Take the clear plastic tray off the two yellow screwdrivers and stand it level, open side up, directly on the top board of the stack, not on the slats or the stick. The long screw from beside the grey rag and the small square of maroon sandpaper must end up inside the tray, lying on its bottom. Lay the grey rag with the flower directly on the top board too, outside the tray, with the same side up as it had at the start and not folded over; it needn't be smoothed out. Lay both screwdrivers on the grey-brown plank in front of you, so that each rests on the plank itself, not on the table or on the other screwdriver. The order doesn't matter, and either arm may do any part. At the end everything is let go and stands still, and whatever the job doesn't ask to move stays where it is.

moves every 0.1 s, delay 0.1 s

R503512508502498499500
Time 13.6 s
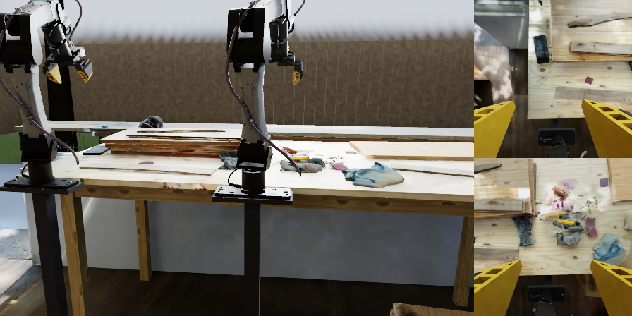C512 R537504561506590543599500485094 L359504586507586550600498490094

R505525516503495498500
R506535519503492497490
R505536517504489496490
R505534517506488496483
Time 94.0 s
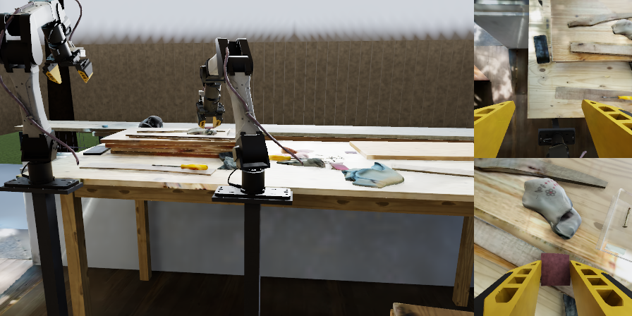C512 R478548624486588546597501526036 L359504586507586550600498490094

R541496523501515500490
R541494524501516500490
R541495523501516500490
R541496523501516500490
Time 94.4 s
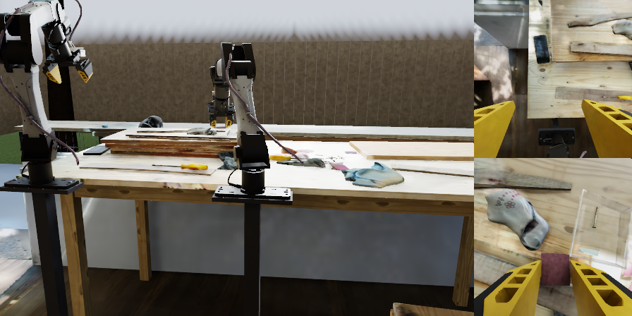C512 R488549631493588547599501513036 L359504586507586550600498490094

R529497515501511499490
R527499514501510499490
R525499513501509499490
R526500514501509500490
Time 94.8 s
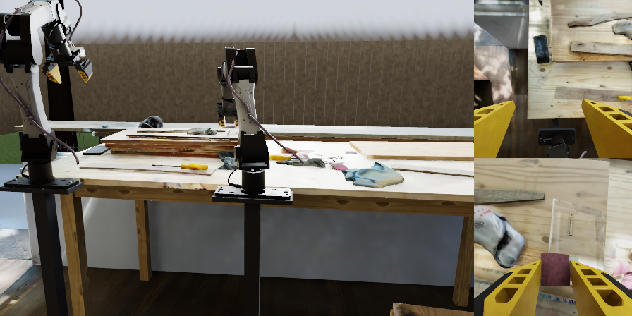C512 R496549636498588548600501501036 L359504586507586550600498490094

R523499509501507500490
R517503506501505499490
R512505504501504499490
R509507503501503499490
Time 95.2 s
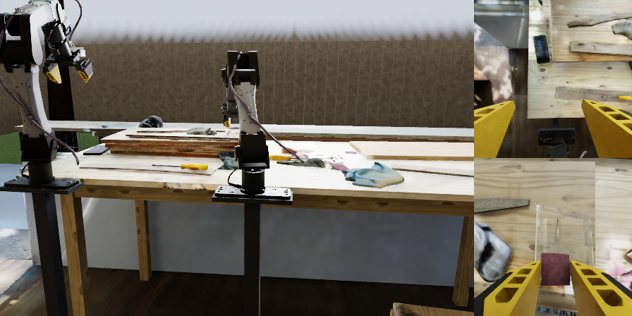C512 R501551639501588548600501496036 L359504586507586550600498490094

R509511501
R510515499498502499490
R510515499498502499490
R511515499498503499490
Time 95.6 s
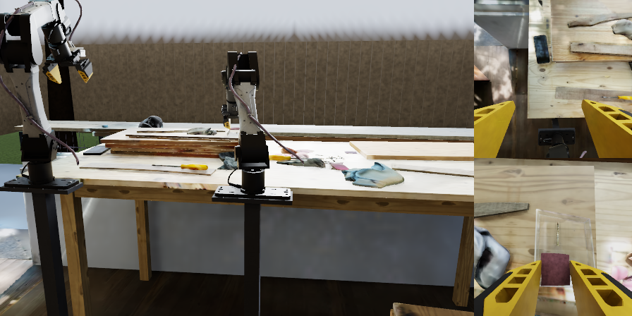C512 R502552640501587550600501495036 L359504586507586550600498490094

R511514498498503499490
R510512498498502499490
R510509497
R509507497
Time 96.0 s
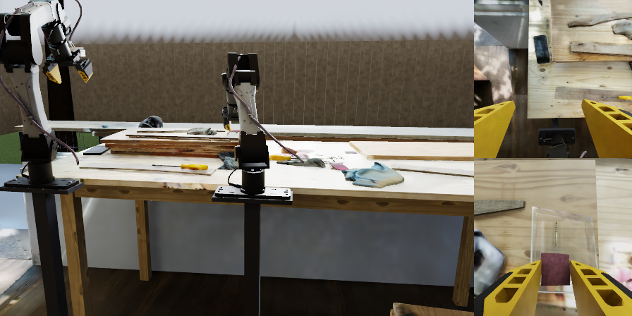C512 R502554640502587550600501494036 L359504586507586550600498490094

R509507497
R508506498
R508505498
R507504498
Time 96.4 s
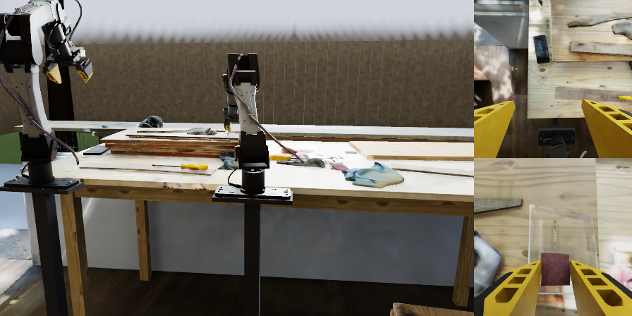C512 R503555640502587549600501494036 L359504586507586550600498490094

R505503499
R502501499
hold
hold
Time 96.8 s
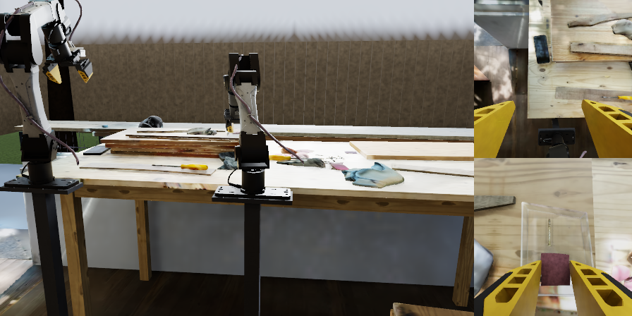C512 R505556640503588548600501492036 L359504586507586550600498490094

hold
R499499500500500500514
R499499500500500500513
R499499500500500500511
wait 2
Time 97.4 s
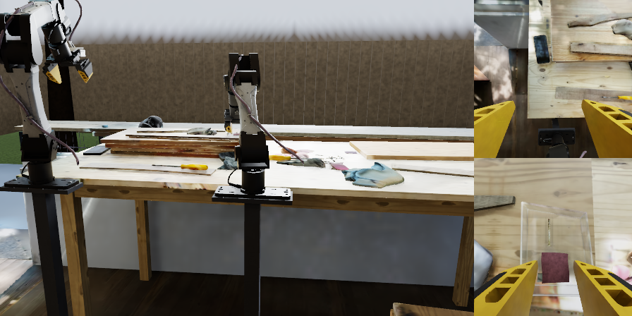C512 R505556640503588548600501492048 L359504586507586550600498490094

hold
R499484507504500501500
R498468514508500501500
R498457515508500501500
R498454512507500501500
R505470501503492500500
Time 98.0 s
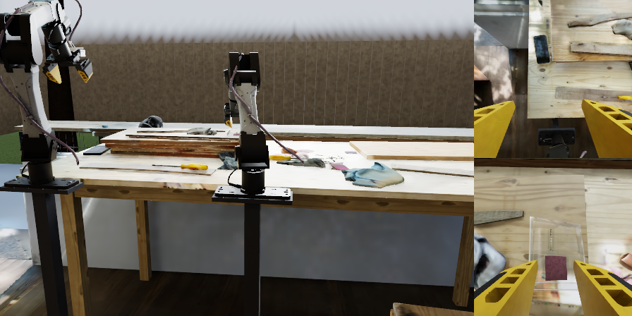C512 R504548642503585552600501492048 L359504586507586550600498490094

R511487491501485499500
R517495482498478499500
R519487477499474499500
R515473479503471500500
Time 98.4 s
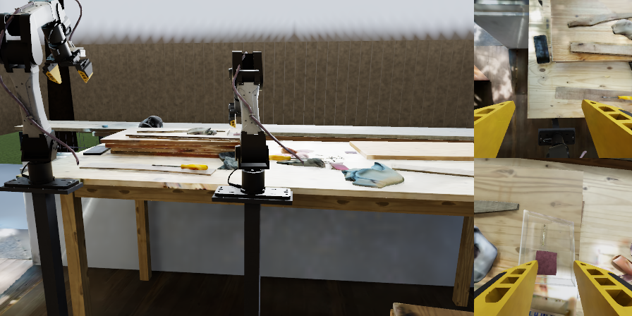C512 R510550639499588548600500503048 L359504586507586550600498490094

R510467480505469500500
R507471480505468500500
R507478478504468500500
R508484476503468500500
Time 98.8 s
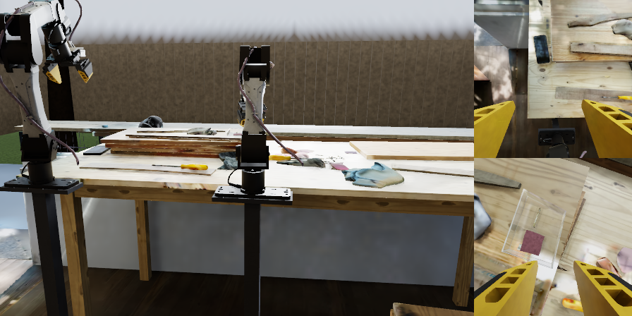C512 R517548633488589545596499528048 L359504586507586550600498490094

R509484476503468500500
R510483477504468501500
R510483478505468501500
R510484479505468501500
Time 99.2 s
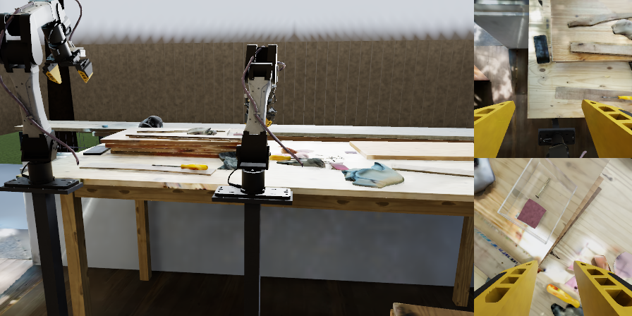C512 R523551625477591535585502552048 L359504586507586550600498490094

R510486480506468501500
R510488484507468501494
R511492486507468501494
R512498486506469501495
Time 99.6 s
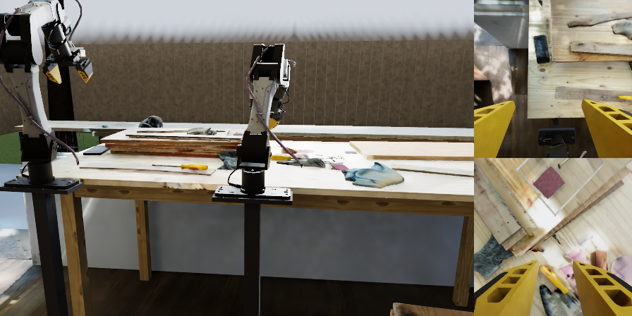C512 R530550616468591524566503575043 L359504586507586550600498491094

R512505486505469501500
R512508486504469501500
R512506488504469501500
R511507490505470501500
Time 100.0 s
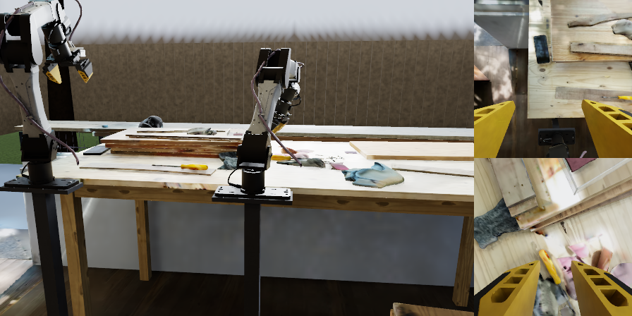C512 R535553610463592514546505589041 L359504586507586550600498491094

R512508490506472501500
R512512489505476501500
R512514490504480501500
R510515491503484501500
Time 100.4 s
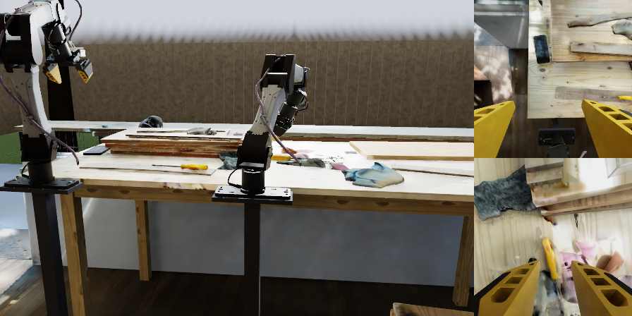C512 R539558606461592505523504597041 L359504586507586550600498491094

R505510493502489501500
R502511493501492501500
R501512494501494502500
R501512494500495502500
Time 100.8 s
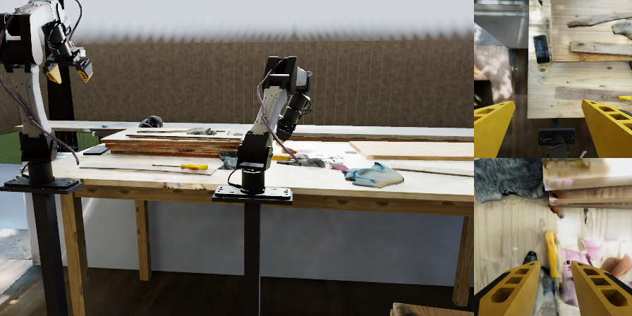C512 R541562603461592502512503599041 L359504586507586550600498490094

R502509496501496502500
R501510497501496502500
R500511496500496502500
R500511496500496502500
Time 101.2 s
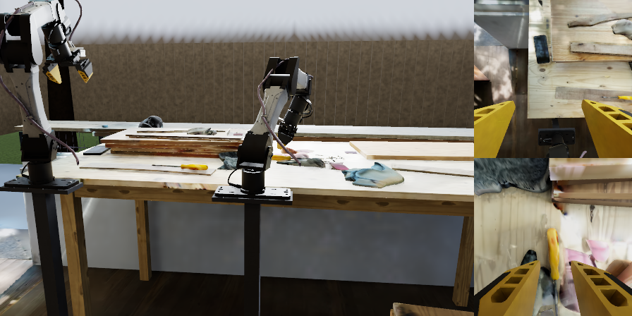C512 R542565602461592501508503600041 L359504586507586550600498490094

R500511496500497502500
R500508497499498502500
R500505497
R499503499
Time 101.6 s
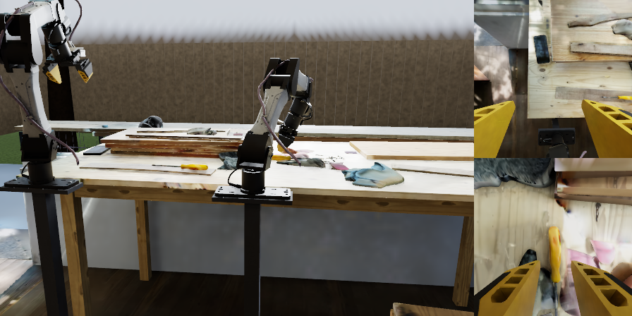C512 R543567602461592500506503600041 L359504586507586550600498490094

hold
hold
hold
R498507497499498502493
R497515493498498503493
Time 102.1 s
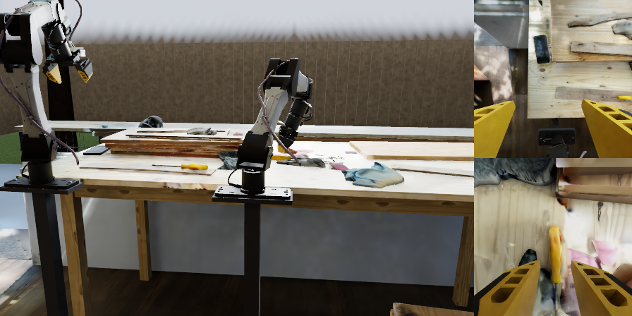C512 R543567602461592499505503600039 L359504586507586550600498490094

R497521493498497503494
R497525494498497503500
R498522497
R498520498500499501500
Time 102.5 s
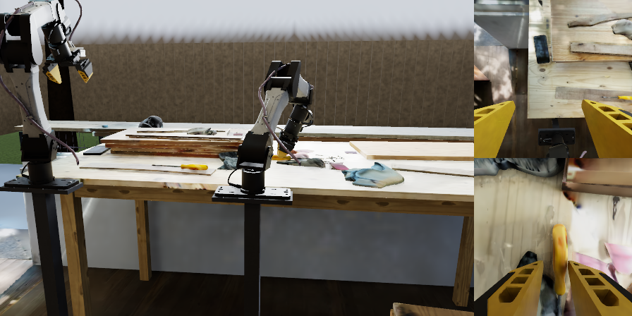C512 R543573600460592497502505600032 L359504586507586550600498491094

R499514500501500501500
R500507502502500500500
R499507501501499499467
R499507498500499499468
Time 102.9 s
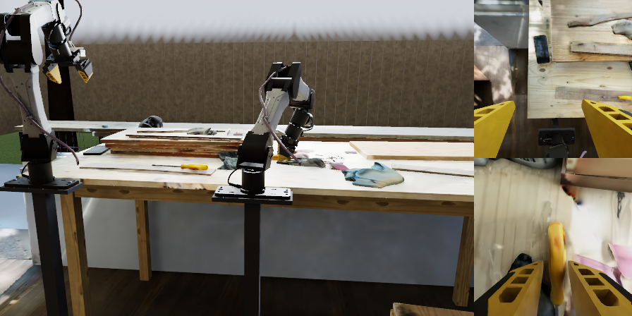C512 R543576602459591500502501600020 L359504586507586550600498491094

R499506495498499499481
R499507494497499499481
R499506495497499499481
R501495499500499498490
R503484504502499497490
R502472500500499498490
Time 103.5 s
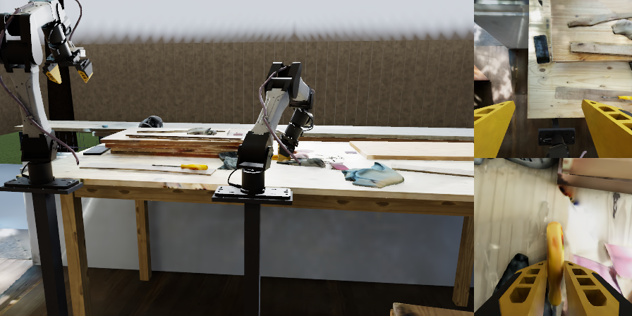C512 R543576602459591500502501600020 L359504586507586550600498491094

R499460497499500499490
R499468500
R500479504503500498490
R501483505503500498490
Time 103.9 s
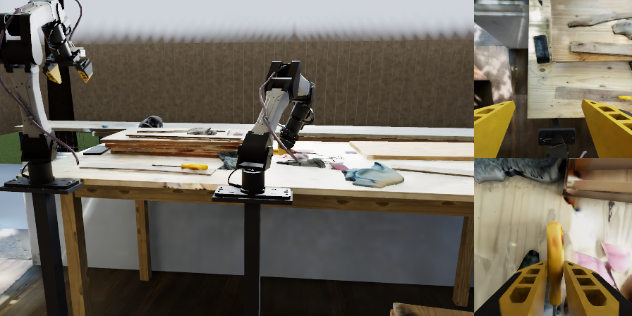C512 R543570600458591496502505600020 L359504586507586550600498491094

R501483504503500498490
R500485505503500498490
R500487504503500498490
R500488503503500499490
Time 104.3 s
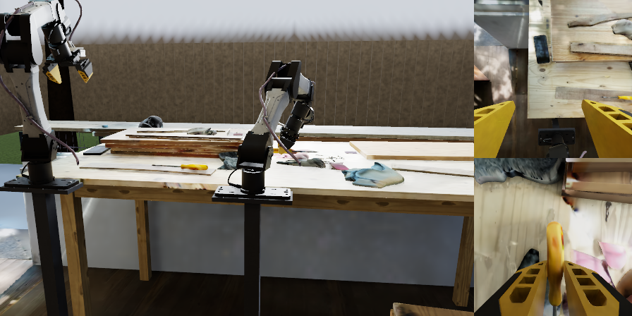C512 R543569600459591496502505600020 L359504586507586550600498491094

R500489502
R500489502
R500490503
R500492502
